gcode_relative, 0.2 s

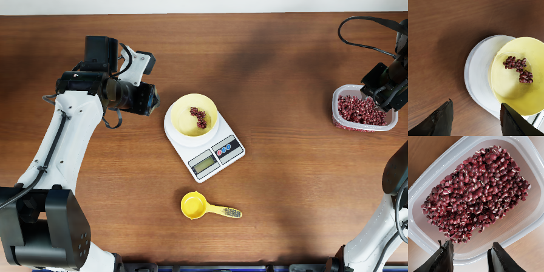R 405 -360 124, 4 -1 -100, -74 -67 -2, 25. L 394 172 161, 34 -37 -87, -33 -91 26, 41. Camera 29 35 908, 34 1 -94, 0 -100 -1

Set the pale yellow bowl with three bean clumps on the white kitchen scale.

T1 G91 G1 X0.0 Y0.0 Z0.0 A0.0 B0.0 C0.0 S25.9
T2 G91 G1 X-0.7 Y0.2 Z-0.2 A0.0 B0.0 C0.0 S42.1
